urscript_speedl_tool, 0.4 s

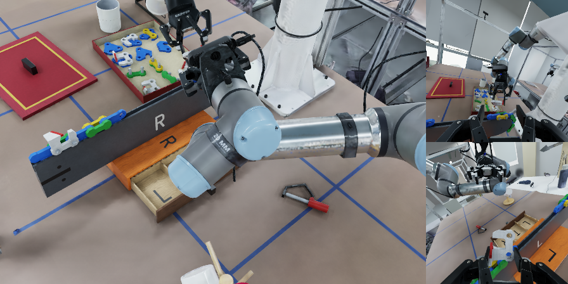R -5 650 880, 32 57 -76, -92 36 -12, 52. L 17 539 714, -27 23 93, 89 -31 34, 69. Camera 904, 5 75 66, 100 -7 0

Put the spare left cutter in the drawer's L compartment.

speedl(in_tool([0.157, -0.029, 0.062, 0.24, 0.47, -0.22]), a=5) # right
rq_move(220) # right
speedl(in_tool([0.000, 0.000, 0.000, 0.00, 0.00, 0.00]), a=5) # left
rq_move(53) # left
